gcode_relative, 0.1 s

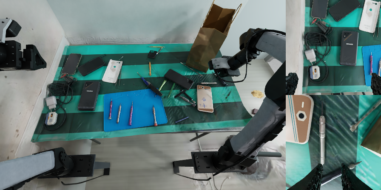R 400 -396 69, 12 18 -98, 99 2 13, 26. L 273 352 301, 45 -2 -90, 2 -100 3, 93. Camera -5 14 609, 48 -3 -88, -3 -100 1

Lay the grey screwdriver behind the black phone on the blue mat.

T1 G91 G1 X-1.0 Y1.7 Z-8.1 A0.4 B1.3 C-0.3 S27.1
T2 G91 G1 X0.0 Y0.0 Z0.0 A0.0 B0.0 C0.0 S93.8
